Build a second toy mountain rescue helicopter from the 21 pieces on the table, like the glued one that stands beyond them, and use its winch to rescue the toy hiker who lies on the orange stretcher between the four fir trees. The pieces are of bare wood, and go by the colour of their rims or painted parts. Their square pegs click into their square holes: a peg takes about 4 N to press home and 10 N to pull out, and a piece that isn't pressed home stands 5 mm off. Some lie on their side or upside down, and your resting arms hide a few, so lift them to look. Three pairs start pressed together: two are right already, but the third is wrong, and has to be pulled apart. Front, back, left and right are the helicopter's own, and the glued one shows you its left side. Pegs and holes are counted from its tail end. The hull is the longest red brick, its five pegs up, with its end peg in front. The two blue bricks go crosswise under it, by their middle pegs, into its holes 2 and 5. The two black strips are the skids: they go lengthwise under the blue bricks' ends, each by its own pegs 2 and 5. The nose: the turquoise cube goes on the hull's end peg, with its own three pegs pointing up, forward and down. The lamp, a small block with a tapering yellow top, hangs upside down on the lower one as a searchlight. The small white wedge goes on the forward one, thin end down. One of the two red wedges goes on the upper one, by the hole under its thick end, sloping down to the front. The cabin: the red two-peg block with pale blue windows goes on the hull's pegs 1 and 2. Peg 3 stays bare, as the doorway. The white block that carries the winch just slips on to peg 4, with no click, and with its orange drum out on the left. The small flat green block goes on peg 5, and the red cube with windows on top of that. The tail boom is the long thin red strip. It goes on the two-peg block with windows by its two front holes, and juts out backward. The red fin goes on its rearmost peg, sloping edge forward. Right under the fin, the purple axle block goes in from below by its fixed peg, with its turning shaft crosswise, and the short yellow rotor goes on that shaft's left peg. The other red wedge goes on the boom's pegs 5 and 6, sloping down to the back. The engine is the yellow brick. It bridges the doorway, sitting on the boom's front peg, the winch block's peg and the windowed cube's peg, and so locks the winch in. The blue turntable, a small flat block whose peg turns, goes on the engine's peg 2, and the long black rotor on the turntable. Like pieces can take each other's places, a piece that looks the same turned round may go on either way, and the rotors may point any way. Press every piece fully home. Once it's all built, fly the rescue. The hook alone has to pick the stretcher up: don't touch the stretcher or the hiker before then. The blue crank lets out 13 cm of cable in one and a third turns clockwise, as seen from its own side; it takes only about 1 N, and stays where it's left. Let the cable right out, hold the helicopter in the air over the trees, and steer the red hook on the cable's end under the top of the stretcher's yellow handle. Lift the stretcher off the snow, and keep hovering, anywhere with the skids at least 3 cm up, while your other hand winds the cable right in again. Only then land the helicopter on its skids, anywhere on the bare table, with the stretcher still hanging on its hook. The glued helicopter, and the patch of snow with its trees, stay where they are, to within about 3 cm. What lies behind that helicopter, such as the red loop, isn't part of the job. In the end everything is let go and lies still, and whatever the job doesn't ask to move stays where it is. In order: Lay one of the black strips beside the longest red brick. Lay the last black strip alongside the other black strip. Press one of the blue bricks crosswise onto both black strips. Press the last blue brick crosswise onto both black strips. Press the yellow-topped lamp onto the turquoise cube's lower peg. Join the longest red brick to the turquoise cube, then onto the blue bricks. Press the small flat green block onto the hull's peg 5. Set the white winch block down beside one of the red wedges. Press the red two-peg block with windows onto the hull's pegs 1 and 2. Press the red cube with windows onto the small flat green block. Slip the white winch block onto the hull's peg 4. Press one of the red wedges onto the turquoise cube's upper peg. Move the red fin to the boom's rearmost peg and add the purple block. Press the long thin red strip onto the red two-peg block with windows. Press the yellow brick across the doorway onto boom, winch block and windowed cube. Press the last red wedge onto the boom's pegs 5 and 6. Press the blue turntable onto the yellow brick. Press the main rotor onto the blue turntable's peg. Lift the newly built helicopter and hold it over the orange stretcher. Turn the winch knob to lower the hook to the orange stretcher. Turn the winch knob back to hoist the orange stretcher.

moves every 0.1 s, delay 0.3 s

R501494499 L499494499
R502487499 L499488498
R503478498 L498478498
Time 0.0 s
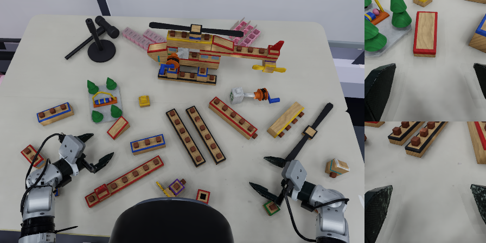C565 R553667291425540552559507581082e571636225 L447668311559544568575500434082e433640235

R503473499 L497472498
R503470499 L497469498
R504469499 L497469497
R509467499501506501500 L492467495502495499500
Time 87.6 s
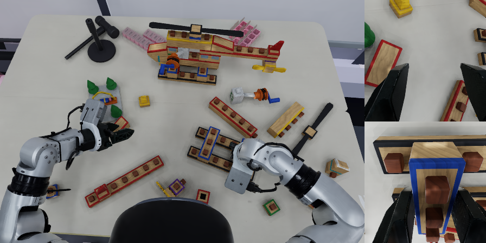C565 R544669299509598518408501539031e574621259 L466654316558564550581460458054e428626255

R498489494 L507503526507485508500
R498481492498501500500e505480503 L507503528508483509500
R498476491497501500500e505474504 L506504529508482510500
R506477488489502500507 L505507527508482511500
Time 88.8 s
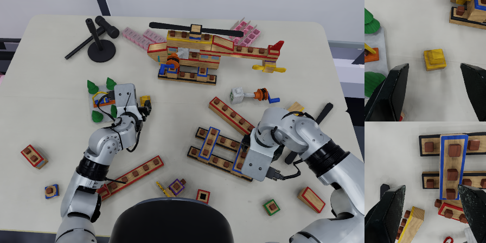C565 R551652296507599491411510544054e574604263 L472660341504558582599490502054e450638267

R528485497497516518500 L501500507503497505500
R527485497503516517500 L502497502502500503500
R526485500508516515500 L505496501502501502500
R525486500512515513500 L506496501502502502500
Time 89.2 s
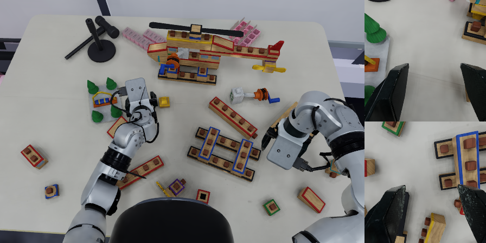C565 R560647294488597477417502556054e574597262 L472662348485552584598499518054e458638271

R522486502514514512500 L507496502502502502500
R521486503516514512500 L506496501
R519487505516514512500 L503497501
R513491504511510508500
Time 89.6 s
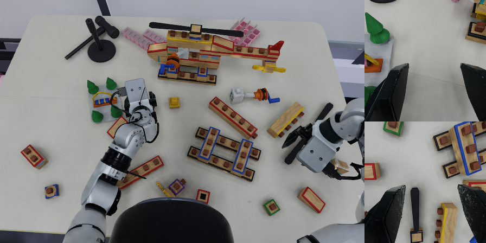C565 R569642293469594490429484569054e577596258 L472662348484552584598500519054e458638271

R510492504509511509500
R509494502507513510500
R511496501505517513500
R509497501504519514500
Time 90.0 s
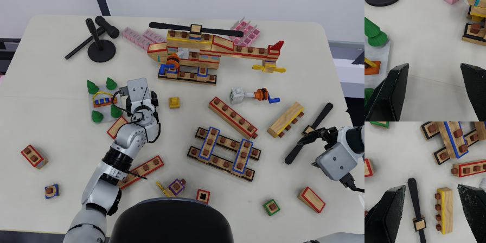C565 R574639293458590508441466573054e579597253 L473661348484551585598501518054e459638271

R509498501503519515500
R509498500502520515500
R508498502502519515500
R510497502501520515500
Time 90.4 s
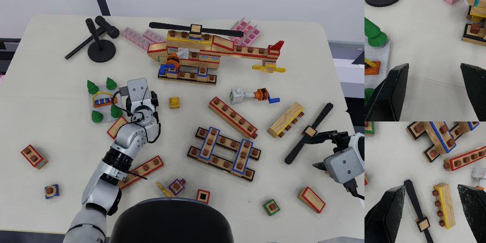C565 R576638293447583520460455580054e580598250 L473661348484551585598501518054e459638271

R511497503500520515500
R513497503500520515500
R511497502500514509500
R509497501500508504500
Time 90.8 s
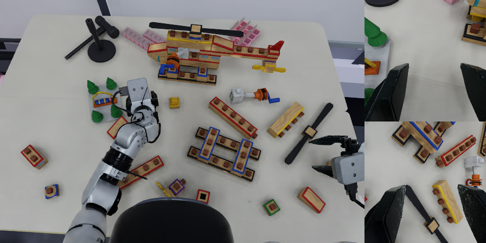C565 R577639293439572532486450585054e581599247 L473661348484551585598501518055e459638271

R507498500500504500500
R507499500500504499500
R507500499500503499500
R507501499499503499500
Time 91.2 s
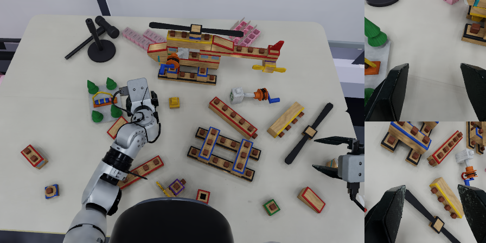C565 R578638294435565540502449586054e581600246 L473661348484551585598501518055e459638271

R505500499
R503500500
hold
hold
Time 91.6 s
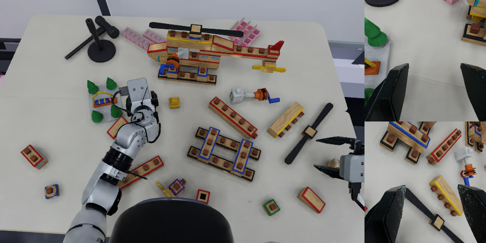C565 R579638294436565541503449586054e581600246 L473661348484550585598501518055e459638271

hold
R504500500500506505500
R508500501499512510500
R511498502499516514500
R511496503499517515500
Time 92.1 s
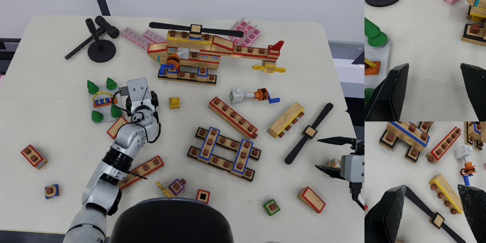C565 R580638293437565542505449586054e581600245 L473661348484550585598501518055e459638271

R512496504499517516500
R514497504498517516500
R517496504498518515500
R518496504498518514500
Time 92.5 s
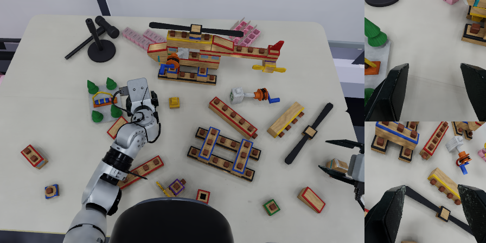C565 R584638293437557552528454584054e582601244 L473661348484550585598501518055e459638271

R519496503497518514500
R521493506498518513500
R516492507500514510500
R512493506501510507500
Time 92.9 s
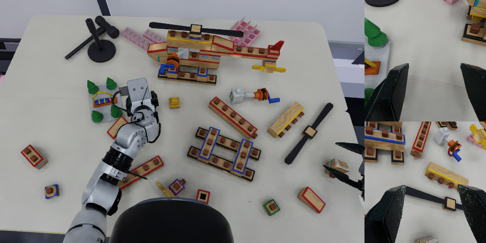C565 R589639293439550562552466578054e582603242 L473661348484550585598501518055e459638271

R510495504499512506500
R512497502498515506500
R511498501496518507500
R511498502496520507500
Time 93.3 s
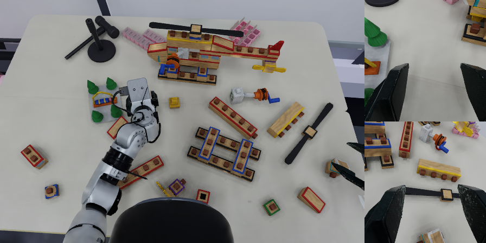C565 R594639294445545571568474569054e582604240 L473661348484550585598501518055e459638271

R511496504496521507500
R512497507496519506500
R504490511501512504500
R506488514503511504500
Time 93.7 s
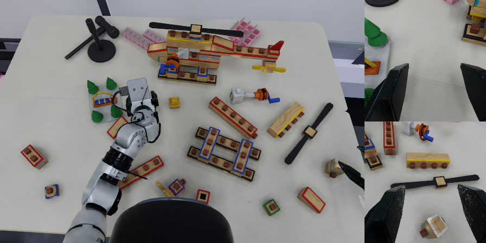C565 R599640292460548578583484553054e582599237 L473661348484550585598501518055e459638271

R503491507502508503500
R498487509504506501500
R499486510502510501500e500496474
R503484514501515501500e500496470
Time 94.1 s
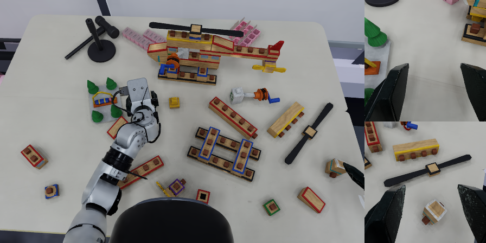C565 R604641292471552581592491538054e582595235 L473661348484550585598501518055e459638271

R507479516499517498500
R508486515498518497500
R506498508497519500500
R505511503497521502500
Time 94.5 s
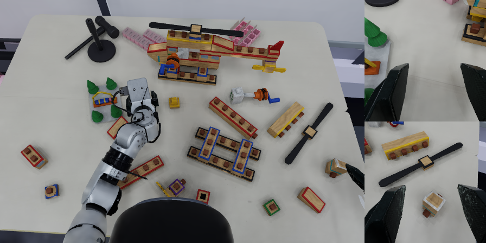C565 R606642291483555582597495523054e581594229 L473661348484550585598501518055e459638271

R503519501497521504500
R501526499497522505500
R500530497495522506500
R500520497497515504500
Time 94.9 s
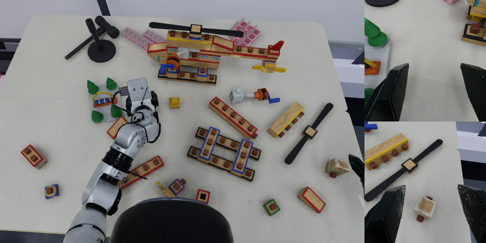C565 R609642294503558581600494500054e581593226 L473661348484550585598501518055e459638271

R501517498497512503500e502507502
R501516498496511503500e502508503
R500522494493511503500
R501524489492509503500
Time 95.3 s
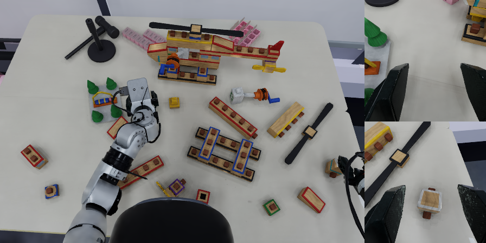C565 R608651294517563576598499479054e581594229 L473661348484550585598501518055e459638271

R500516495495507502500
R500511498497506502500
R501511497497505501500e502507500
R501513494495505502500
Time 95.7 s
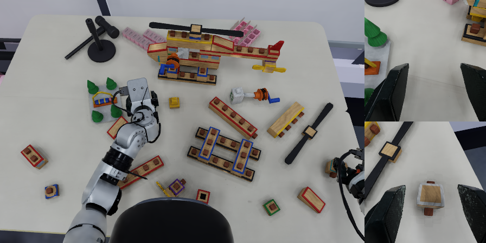C565 R608656294523568570595500468054e582595231 L473661348484550585598501518055e459638271

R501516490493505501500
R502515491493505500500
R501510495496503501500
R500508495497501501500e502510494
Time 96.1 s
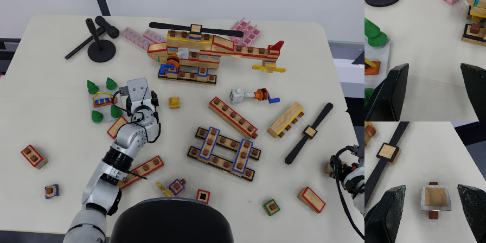C565 R608659295526569567593501463054e582597232 L473661348484550585598501518055e459638271

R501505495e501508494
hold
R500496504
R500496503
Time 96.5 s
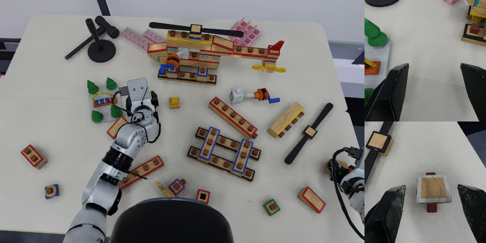C565 R608663293527573563591502459054e582599232 L473661348484550585598501518055e459638271

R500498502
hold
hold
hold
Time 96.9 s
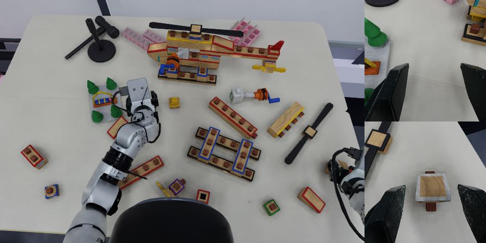C565 R608662293527573563591500460055e583600232 L473661348484550585598501518055e459638271

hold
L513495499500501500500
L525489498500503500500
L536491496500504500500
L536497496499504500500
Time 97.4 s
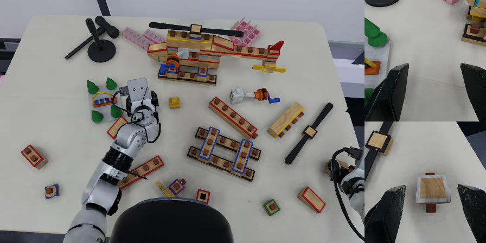C565 R608662293527572563592500460055e583600231 L473661348484550585598501518055e460638271

L532501496499504500500
L522502497
L516504498500502502500
L514506498
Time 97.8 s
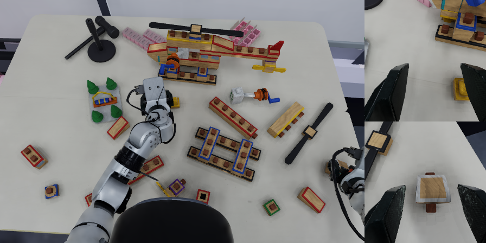C565 R608662293527572563592500460055e583600231 L486658347489550586599499513055e465637272

L511506499
L509505499
L508504500500501501500
L508505499
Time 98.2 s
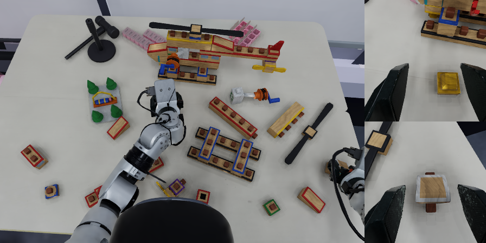C565 R608662293527572563592500460055e583600231 L492659346491551586599500511055e468637272

L508505499
L509504499500502501500
L506503500
L504502500
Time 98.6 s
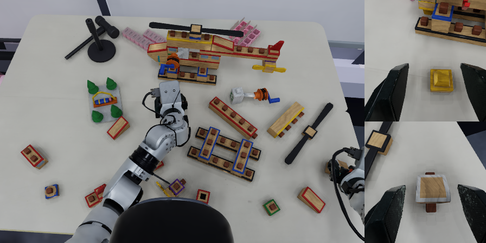C565 R608662293527572563592500460055e583600231 L494660346491551586599500511055e471637272

L502501500
hold
hold
hold
